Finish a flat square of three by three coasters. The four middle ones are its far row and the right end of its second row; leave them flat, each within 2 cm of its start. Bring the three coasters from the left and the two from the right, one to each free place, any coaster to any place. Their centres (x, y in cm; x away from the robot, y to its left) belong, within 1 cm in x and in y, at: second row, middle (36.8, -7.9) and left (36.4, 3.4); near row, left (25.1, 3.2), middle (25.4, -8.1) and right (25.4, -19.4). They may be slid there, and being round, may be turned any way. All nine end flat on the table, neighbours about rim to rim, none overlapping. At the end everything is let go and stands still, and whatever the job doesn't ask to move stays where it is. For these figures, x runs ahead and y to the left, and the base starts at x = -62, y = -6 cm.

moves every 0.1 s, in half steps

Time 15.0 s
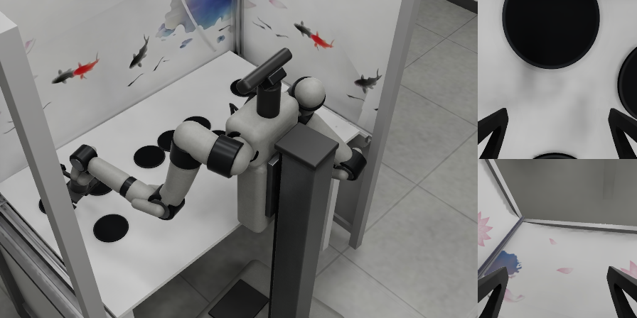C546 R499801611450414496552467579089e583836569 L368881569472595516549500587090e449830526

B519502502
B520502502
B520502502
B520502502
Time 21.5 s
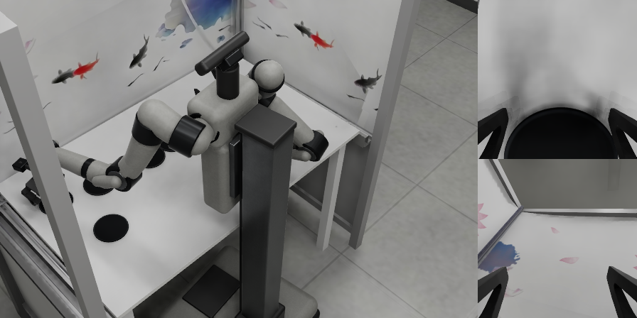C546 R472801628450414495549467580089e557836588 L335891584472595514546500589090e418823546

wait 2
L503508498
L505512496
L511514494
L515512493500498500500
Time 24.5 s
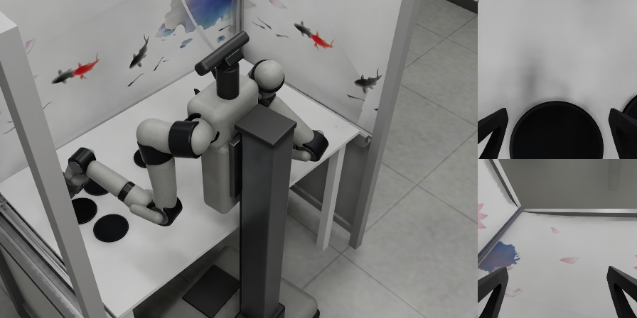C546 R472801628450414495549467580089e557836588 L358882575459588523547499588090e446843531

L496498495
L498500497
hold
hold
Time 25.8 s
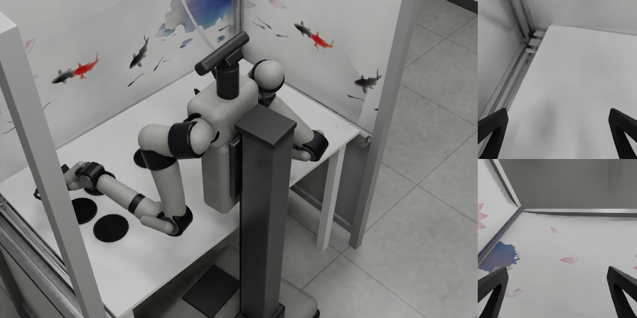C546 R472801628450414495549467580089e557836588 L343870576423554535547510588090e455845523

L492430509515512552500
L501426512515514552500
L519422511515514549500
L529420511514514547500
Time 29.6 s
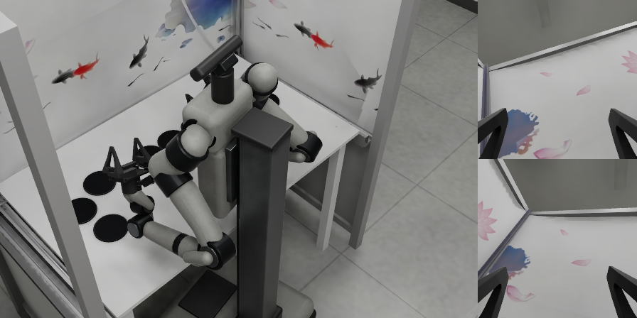C546 R464801622451414492544467583089e551836587 L419801556489414549560534573090e485837489

B497516519
B497516519
B497517519
B498517518
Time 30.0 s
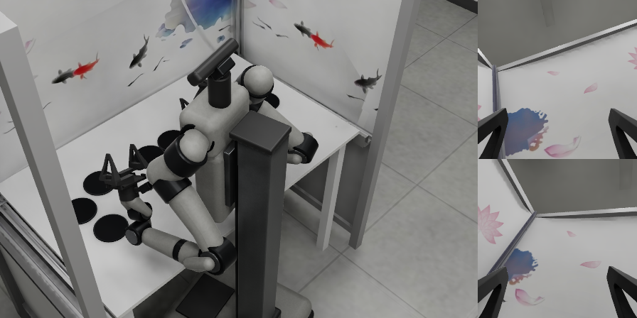C546 R460801617451414490541467585089e548836586 L418801549487414549557534575090e486837485

B498517518
B498516519
B497516519
B497516519
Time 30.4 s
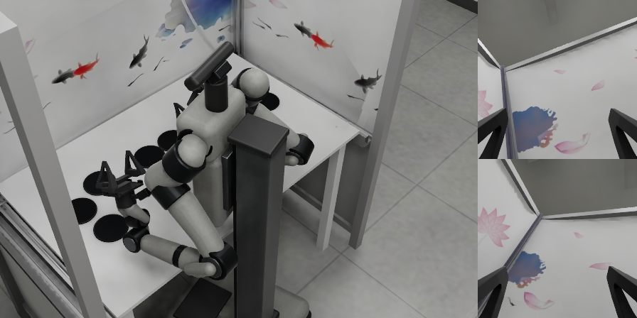C546 R456801612451414488538467586089e545836584 L416801542485414548554534577090e487837481

B498512513
B498508507
hold
hold
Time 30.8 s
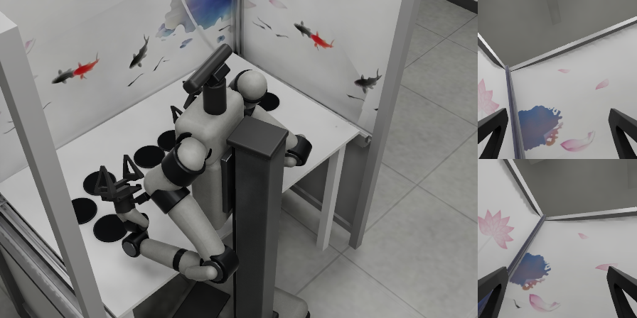C546 R454801609452414487536467587089e544836584 L415801539484414548552534578090e487837479

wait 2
R483500511496496493500
R468500520494492485500
R442502527491486475500
R426502527490480469500
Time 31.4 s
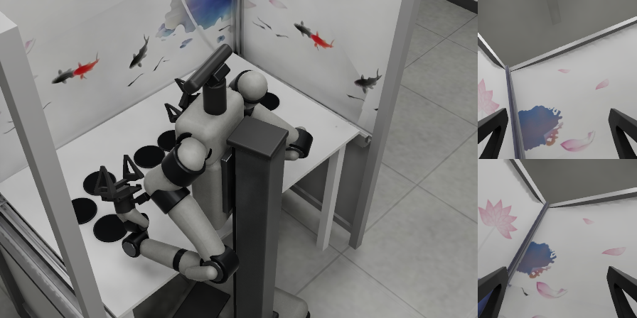C546 R446802614442419489527468591089e545834591 L415801539484414548552534578090e487837479

R408514523489476458500
R399522516491472450500
R402536503494472447500
R409542492497474447500
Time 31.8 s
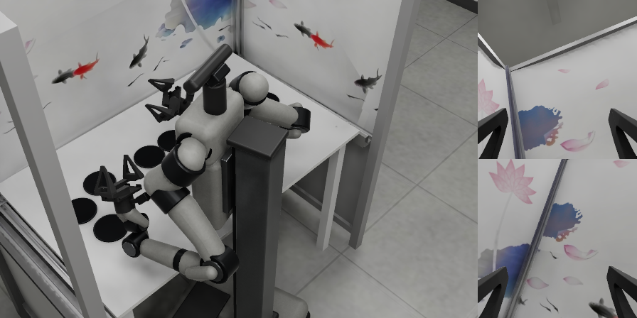C546 R427808617420443483500471596089e545827610 L415801539484414548552534578090e487837479

R421552488501478447500e486444596
R431558485503478446500e482438596
R443568483506480444500
R453572480508482443500
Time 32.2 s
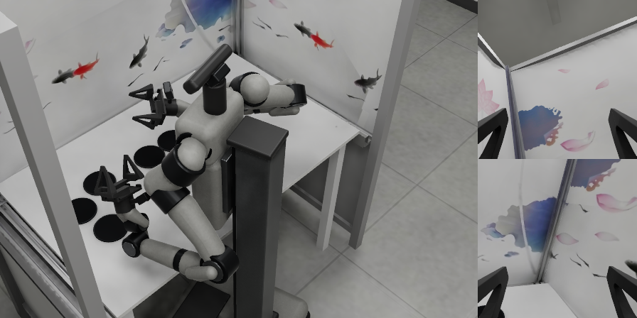C546 R414821615407477471477475594089e542816626 L415801539484414548552534578090e487837479

R468580479510482442500
R481580481511484444500
R495590487513486445500e468426563
R506594490515486444500e461426562
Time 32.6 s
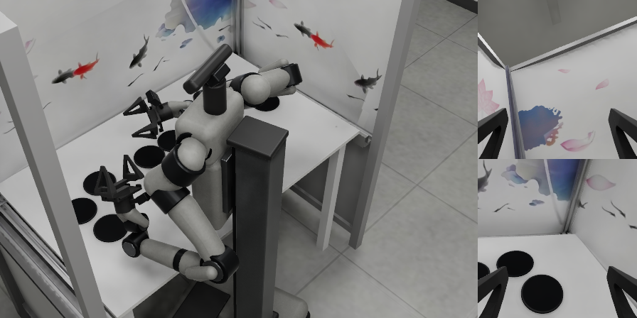C546 R411839612409517462459481589089e537805637 L415801539484414548552534578090e487837479

R518598499520490444500
R526598502521492446500
R538598507521492446500
R541592517522494447500
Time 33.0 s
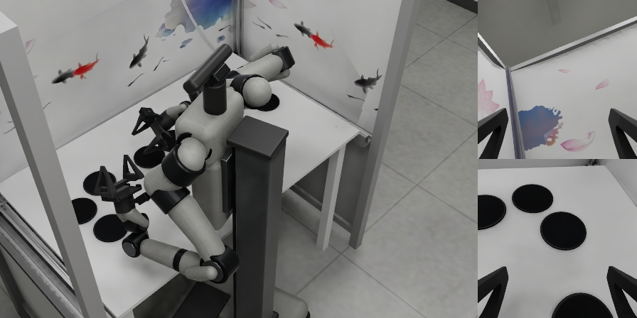C546 R417860613426556463448489585089e531796644 L415801539484414548552534578090e487837479

R546578525524494448500
R554576523522496447500
R558562537524496451500
R561552542524500453500
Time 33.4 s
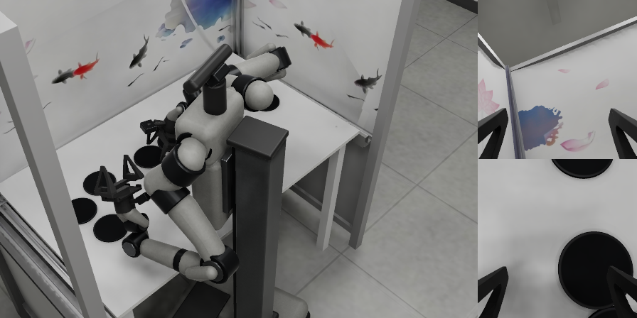C546 R430876619454584473444495582089e529796644 L415801539484414548552534578090e487837479

R566542537522500456500
R554524532518500465500
R537508530514500476500
R528504522508500482500
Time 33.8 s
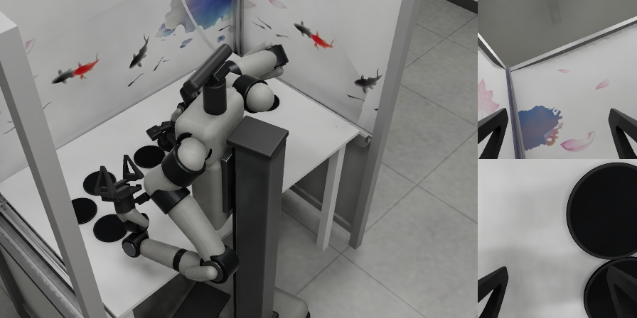C546 R441881625475595483443499582089e526795645 L415801539484414548552534578090e487837479

R513502511504500491500e488482507
R503500505e489486506
R497498511
R493494513
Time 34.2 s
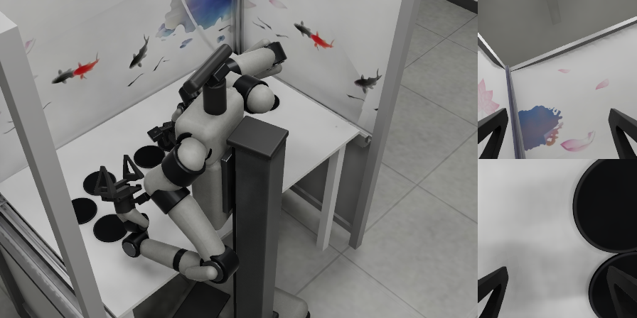C546 R443882625478596484443501582089e525793646 L415801539484414548552534578090e487837479

R497498506
R497500506
R497500506
R497498504
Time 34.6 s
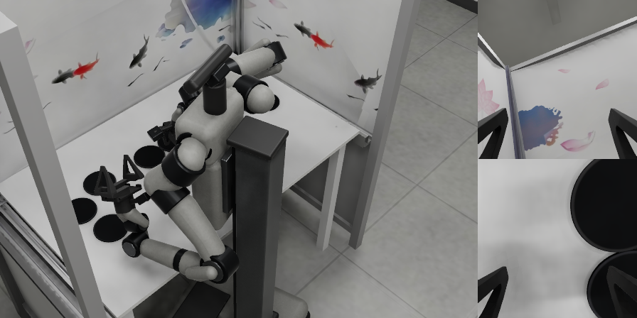C546 R442882625478596484443501582089e525793646 L415801539484414548552534578090e487837479

hold
hold
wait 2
R486500494497496504500
R474500489495492507500
